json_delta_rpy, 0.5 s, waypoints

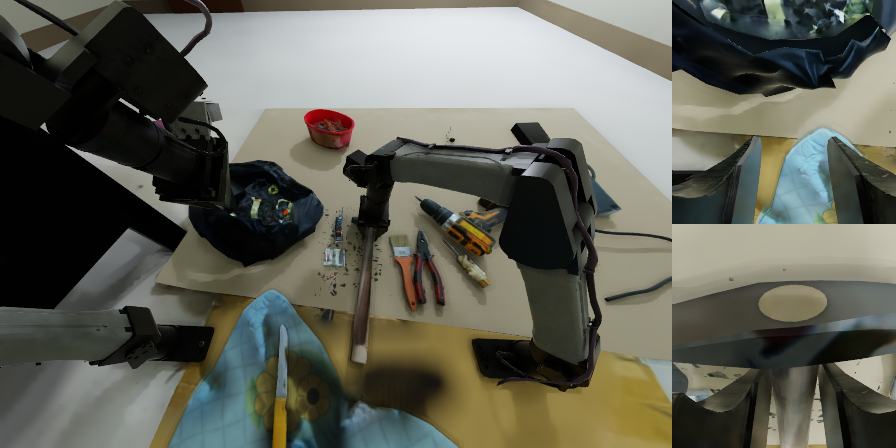R 291 -83 13, -1 -1 -100, -14 -99 1, 29. L 228 229 242, 46 1 -89, -1 -100 -1, 42. Camera 15 -2 510, 53 4 -85, 4 -100 -2

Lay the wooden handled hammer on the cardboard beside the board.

{"right": {"position": {"x": -0.1, "y": -0.7, "z": -0.8}, "rotation": {"roll": -0.1, "pitch": 0.1, "yaw": 0.0}, "grip": 0.54}, "left": {"position": {"x": -0.2, "y": 0.3, "z": 0.1}, "grip": 0.49}}
